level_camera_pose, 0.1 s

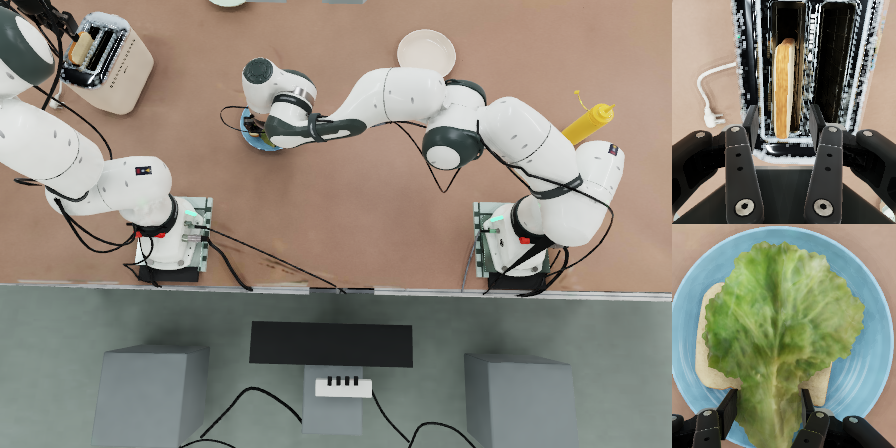R -206 1129 540, -9 100 4, 100 9 4, 57. L -742 925 736, 0 100 0, 96 0 -28, 45. Camera 1172, 0 98 21, 100 0 0
R448782385491600504600509504057 L315731434500600500596500472045

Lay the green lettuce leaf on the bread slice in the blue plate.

R449782385491600504600508504057 L315731434500600500596500472046
